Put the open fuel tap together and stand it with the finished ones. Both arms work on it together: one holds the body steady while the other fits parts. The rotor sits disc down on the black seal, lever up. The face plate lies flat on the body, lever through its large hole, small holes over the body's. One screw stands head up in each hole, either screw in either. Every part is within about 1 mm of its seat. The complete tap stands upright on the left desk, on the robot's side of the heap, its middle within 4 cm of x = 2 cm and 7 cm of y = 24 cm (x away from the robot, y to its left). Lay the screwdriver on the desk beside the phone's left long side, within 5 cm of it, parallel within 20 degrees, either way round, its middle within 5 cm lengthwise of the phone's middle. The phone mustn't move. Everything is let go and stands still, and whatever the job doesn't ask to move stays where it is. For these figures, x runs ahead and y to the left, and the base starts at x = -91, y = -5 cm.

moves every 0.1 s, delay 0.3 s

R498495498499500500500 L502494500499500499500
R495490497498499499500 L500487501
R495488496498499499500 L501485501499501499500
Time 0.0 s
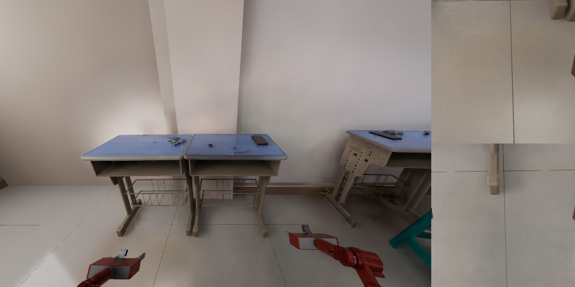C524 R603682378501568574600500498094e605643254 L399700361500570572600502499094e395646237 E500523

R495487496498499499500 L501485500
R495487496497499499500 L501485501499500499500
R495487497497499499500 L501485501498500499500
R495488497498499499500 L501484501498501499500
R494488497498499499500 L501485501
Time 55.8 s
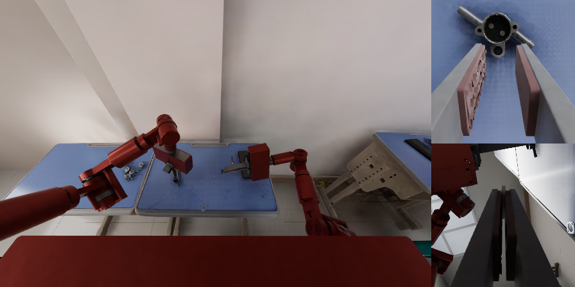C548 R510632332402517486520596482002e580624276 L457654337495600493413499549016e410600305 E500548

L500502500
L499503500
L499503500
L499503500
L499502501
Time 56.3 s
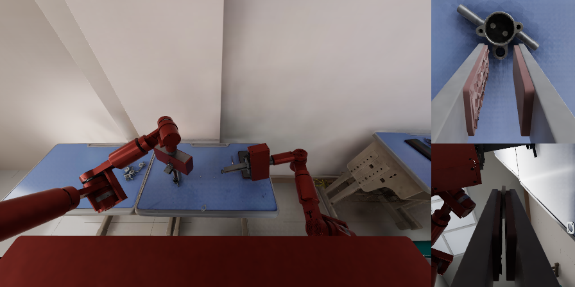C548 R510632332402517486520596482002e580624276 L458656336496600493413500549015e410601304 E500548

hold
hold
hold
hold
L502500500
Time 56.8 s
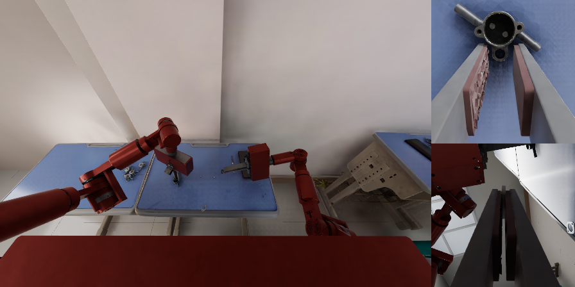C548 R510632332402517486520596482002e580624276 L457657336496600493413500549015e410601304 E500548

L504502499
L502503500
L498504500
L498503500
hold
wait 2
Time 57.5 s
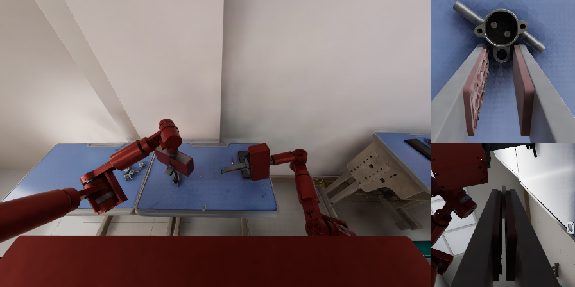C548 R510632332402517486520596482002e580624276 L458659336496600493413500549015e410602304 E500548

L500500500500499500485
L500500500500499500485
L500500500500500500490
L500500500500500500490
L500499500500500500490
L501494500
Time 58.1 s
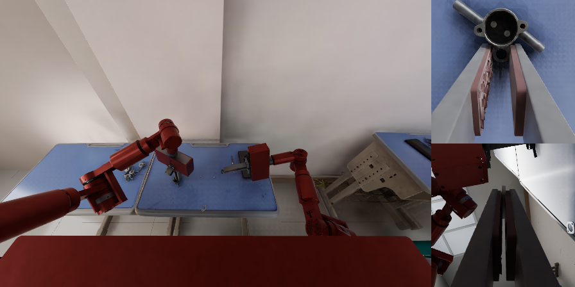C548 R510632332402517486520596482002e580624276 L458658336496600493413500549010e410602304 E500548

L503488500
L502490500
L501491500
L500490500
L500489500
L500489500
L500493500
L501498500
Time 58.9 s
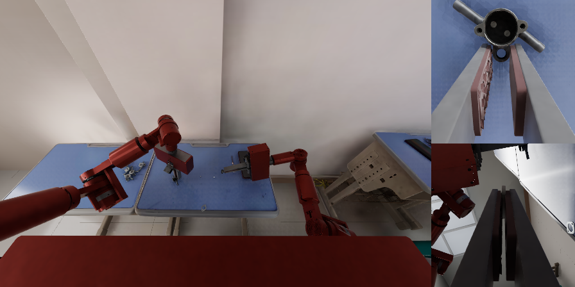C548 R510632332402517486520596482002e580624276 L458654337495600493413499549010e411600305 E500548

hold
hold
hold
hold
L510497499501497499490e504498500
